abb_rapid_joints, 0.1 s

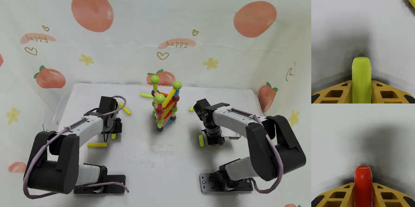R joints 19 83 36 -51 20 110, 178 -245 19, -1 -35 -94, -100 0 1, 17. L joints -9 78 30 -24 -3 -9, 249 219 14, 33 0 -94, 0 -100 0, 17. Camera -124 20 829, 52 0 -85, -1 -100 -1
T_ROB_R: MoveAbsJ [19.0,82.9,36.4,-51.2,19.6,110.5], vmax, fine, tool0;
T_ROB_R: g_MoveTo 16.9;
T_ROB_L: MoveAbsJ [-9.2,77.6,30.1,-23.7,-2.6,-9.1], vmax, fine, tool0;
T_ROB_L: g_MoveTo 17.0;

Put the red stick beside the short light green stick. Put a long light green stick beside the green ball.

T_ROB_R: MoveAbsJ [19.0,82.9,35.9,-51.1,19.2,110.3], vmax, fine, tool0;
T_ROB_R: g_MoveTo 11.8;
T_ROB_L: MoveAbsJ [-9.0,77.8,29.8,-23.3,-2.2,-8.7], vmax, fine, tool0;
T_ROB_L: g_MoveTo 11.7;
